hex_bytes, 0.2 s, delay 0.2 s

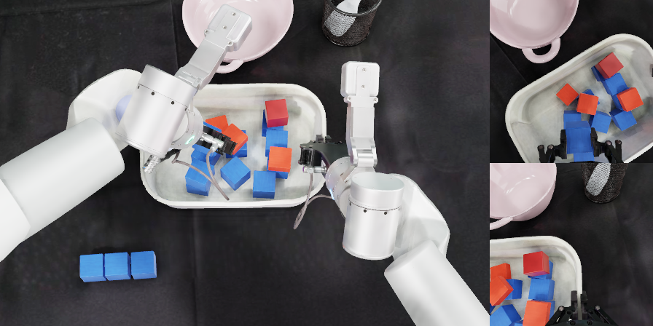R 111 1046 421, -12 76 64, 99 14 2, 4. L -53 999 414, 16 94 30, 89 -1 -46, 29. Camera 1110, 0 94 35, 100 0 0

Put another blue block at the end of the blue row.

800800800800800800FFF6DD82D7977707FD992FFF
